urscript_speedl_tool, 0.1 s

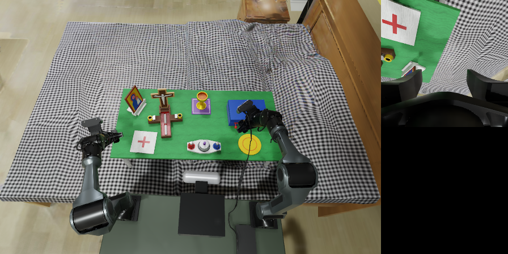R 275 913 523, -15 88 44, -82 13 -55, 65. L -356 887 419, -15 85 50, -96 0 -29, 71. Camera 1347, 1 88 47, 100 -2 0

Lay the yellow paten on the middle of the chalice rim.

speedl(in_tool([0.055, 0.012, 0.108, -0.26, 0.55, -0.29]), a=5) # right
rq_move(60) # right
speedl(in_tool([0.000, 0.000, 0.000, 0.00, 0.00, 0.00]), a=5) # left
rq_move(44) # left
